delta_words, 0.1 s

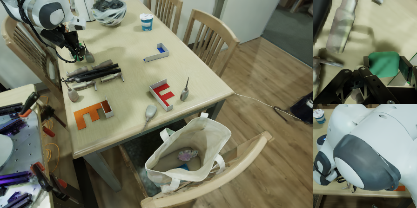R -423 534 755, -10 99 9, -83 -13 54, 51. Camera 584, 0 78 63, 100 0 0

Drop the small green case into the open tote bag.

R right 61 up 55 near 80 tipnear 1 cw 2 tipleft 1 close 39
